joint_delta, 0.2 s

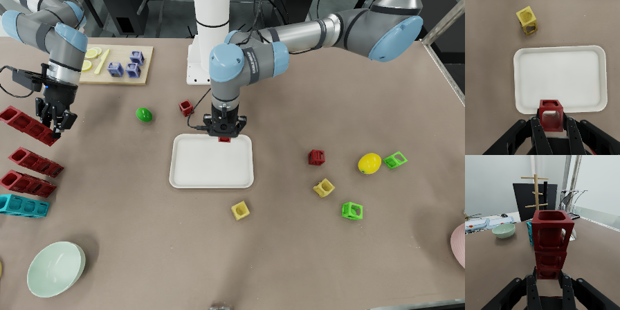R joints 22 -104 118 -77 51 108, 449 -534 129, 71 -42 -57, -51 -86 0, 45. L joints -31 -140 -86 -86 -111 -63, 446 31 96, -1 0 -100, -9 -100 0, 45. Camera 804 10 700, -41 7 -91, 5 100 5

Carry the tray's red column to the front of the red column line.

R500500500500500500459 L473401614493481471460
